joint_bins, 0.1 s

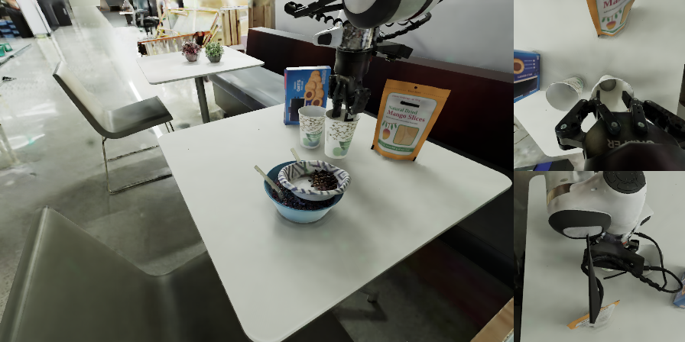R joints -31 14 27 -128 -10 141 -73, 540 -29 140, -1 0 -100, -97 24 1, 54. Camera 121 441 422, 71 -37 -60, -48 -88 -4

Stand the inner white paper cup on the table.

128 130 127 128 126 130 129 157
